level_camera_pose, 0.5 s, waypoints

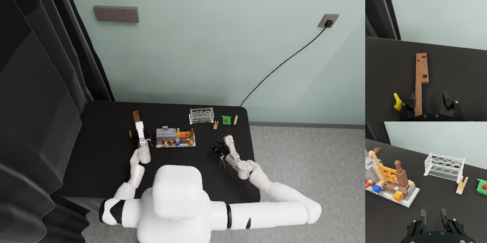R 235 1168 580, -42 42 80, 88 0 47, 29. L -238 1226 699, -22 43 87, 97 1 24, 52. Camera 1309, 2 85 53, 100 -3 0
R559792395458542580588500547029 L440807425478543587597501524052

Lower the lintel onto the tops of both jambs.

R559792395458542580588500547030 L430822446477550583596500527054
